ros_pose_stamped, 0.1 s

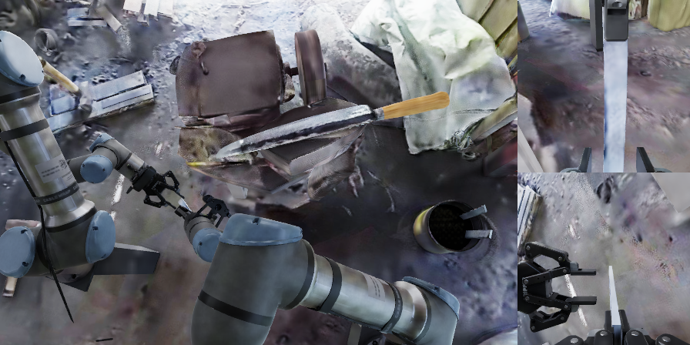R 215 191 324, 22 54 -81, -30 -75 -59, 8. L 249 278 250, -30 -76 -58, -93 36 0, 42. Camera 162 -217 1431, 21 21 -96, 30 -95 -14
right_pose: {position: {x: 0.2147, y: 0.1914, z: 0.3242}, orientation: {x: -0.935, y: 0.178, z: -0.059, w: 0.302}}
right_gripper: {position: 0.0082}
left_pose: {position: {x: 0.2494, y: 0.2785, z: 0.2499}, orientation: {x: 0.501, y: -0.734, z: 0.259, w: 0.379}}
left_gripper: {position: 0.0419}

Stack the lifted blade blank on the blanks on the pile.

right_pose: {position: {x: 0.2147, y: 0.1915, z: 0.3240}, orientation: {x: -0.934, y: 0.178, z: -0.059, w: 0.303}}
right_gripper: {position: 0.0003}
left_pose: {position: {x: 0.2414, y: 0.2629, z: 0.2366}, orientation: {x: 0.503, y: -0.730, z: 0.261, w: 0.382}}
left_gripper: {position: 0.0418}
